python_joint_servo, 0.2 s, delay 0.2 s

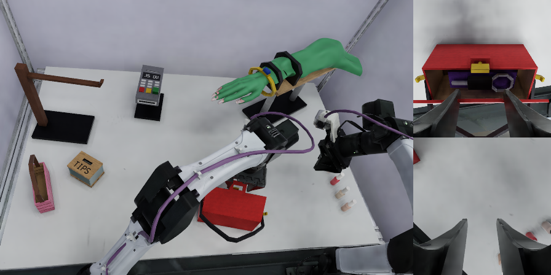R joints -11 79 77 -71 -29 -56, 275 -298 193, 35 44 -83, 77 -64 -1, 35. L joints -59 124 123 -76 -10 -45, 237 -67 138, 27 -7 -96, -22 -98 1, 53. Camera -118 200 859, 56 -21 -80, -11 -98 18
right.servo_j([-0.188, 1.380, 1.346, -1.240, -0.512, -0.975])
right.gripper.move(0.035)
left.servo_j([-1.027, 2.173, 2.150, -1.332, -0.171, -0.794])
left.gripper.move(0.053)

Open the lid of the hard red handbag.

left.servo_j([-1.029, 2.173, 2.165, -1.341, -0.175, -0.795])
left.gripper.move(0.001)
